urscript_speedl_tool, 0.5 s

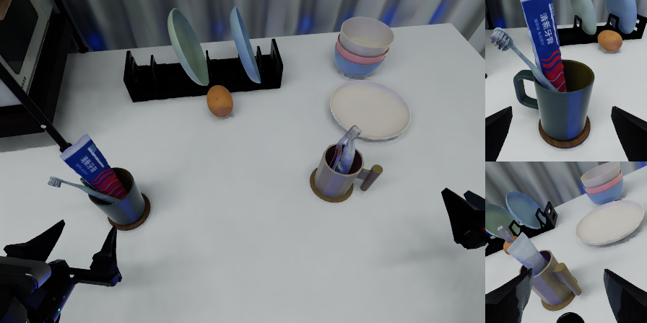R 339 420 206, -30 23 93, 88 45 17, 62. L -257 473 171, 11 30 95, 99 0 -11, 87. Camera 598, 0 84 54, 100 0 0

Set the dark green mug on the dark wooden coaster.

speedl(in_tool([0.000, 0.000, 0.000, 0.00, 0.00, 0.00]), a=5) # right
rq_move(0) # right
speedl(in_tool([0.000, 0.000, 0.000, 0.00, 0.00, 0.00]), a=5) # left
rq_move(0) # left
